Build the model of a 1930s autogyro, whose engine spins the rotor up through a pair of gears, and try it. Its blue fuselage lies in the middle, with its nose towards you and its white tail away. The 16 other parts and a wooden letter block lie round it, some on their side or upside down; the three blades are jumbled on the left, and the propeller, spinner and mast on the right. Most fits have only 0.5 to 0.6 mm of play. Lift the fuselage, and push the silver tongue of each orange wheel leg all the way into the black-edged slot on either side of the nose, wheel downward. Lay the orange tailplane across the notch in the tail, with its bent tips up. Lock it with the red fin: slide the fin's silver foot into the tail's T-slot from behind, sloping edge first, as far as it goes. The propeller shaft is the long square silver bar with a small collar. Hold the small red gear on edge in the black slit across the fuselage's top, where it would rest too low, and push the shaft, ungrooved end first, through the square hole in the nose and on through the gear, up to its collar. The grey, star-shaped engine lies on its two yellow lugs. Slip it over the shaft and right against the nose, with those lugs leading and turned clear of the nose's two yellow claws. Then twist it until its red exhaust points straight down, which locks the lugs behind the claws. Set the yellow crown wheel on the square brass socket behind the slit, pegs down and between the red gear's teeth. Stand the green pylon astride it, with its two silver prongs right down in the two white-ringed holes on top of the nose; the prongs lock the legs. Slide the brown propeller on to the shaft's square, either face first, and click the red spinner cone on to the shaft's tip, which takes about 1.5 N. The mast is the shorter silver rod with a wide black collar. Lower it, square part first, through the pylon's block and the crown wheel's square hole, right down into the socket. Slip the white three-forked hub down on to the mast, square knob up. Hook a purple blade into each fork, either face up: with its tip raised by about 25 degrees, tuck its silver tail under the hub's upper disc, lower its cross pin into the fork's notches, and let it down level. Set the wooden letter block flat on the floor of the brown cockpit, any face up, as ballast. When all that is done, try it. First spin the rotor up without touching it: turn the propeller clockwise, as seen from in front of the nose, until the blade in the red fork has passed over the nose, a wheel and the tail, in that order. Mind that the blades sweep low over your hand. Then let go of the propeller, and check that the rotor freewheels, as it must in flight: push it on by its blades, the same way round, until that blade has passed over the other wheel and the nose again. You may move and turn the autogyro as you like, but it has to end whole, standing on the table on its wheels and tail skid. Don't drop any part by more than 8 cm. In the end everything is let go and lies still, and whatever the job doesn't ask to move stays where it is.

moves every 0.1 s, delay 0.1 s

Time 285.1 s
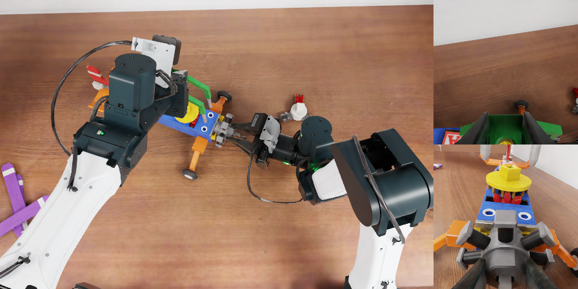C569 R508706335409517538537492592030 L483667350529552580595490472026

L509507500506508509490
L507505500505506508490
L503502500505504505490
L500500500505502504490
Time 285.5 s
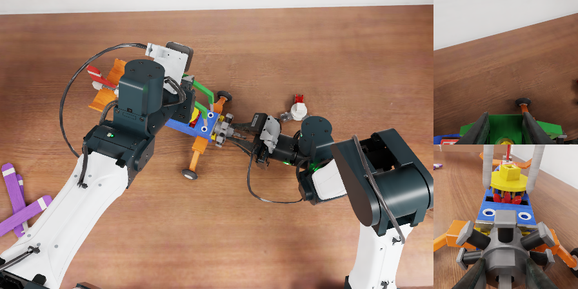C569 R508706335409517538537492592030 L486671350531552579594496466026

L499500500504502503490
L499501500503501502490
L499501500504501502490
L499501500504501501490
